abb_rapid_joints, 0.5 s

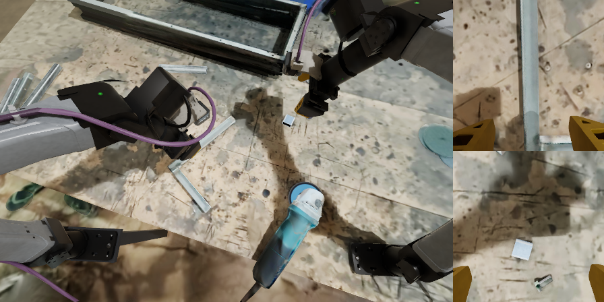R joints 25 115 102 -60 -19 -54, 386 -164 143, 12 41 -90, 99 -15 6, 85. L joints -46 97 71 -44 0 -1, 266 124 103, 24 -25 -94, -71 -71 0, 51. Camera 64 2 577, 34 3 -94, 4 -100 -2
T_ROB_R: MoveAbsJ [24.8,114.6,101.8,-60.0,-18.7,-54.4], vmax, fine, tool0;
T_ROB_R: g_MoveTo 85.0;
T_ROB_L: MoveAbsJ [-46.2,97.3,71.3,-43.5,0.0,-1.1], vmax, fine, tool0;
T_ROB_L: g_MoveTo 51.4;

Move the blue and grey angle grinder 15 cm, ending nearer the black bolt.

T_ROB_R: MoveAbsJ [30.0,102.8,93.0,-70.6,-17.3,-68.3], vmax, fine, tool0;
T_ROB_R: g_MoveTo 92.7;
T_ROB_L: MoveAbsJ [-37.7,89.0,71.2,-53.1,-0.3,-0.5], vmax, fine, tool0;
T_ROB_L: g_MoveTo 51.9;
